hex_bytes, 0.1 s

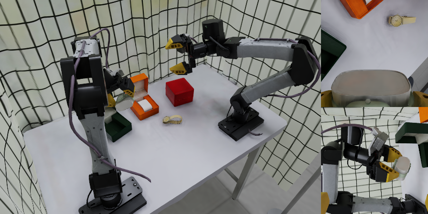R 39 466 783, -96 18 -20, 18 98 3, 93. L -142 572 667, 54 84 -2, 84 -54 1, 75. Camera 750, 0 68 74, 100 0 0

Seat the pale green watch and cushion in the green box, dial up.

8008008008008008000007EF7C68238A27BC88D45B
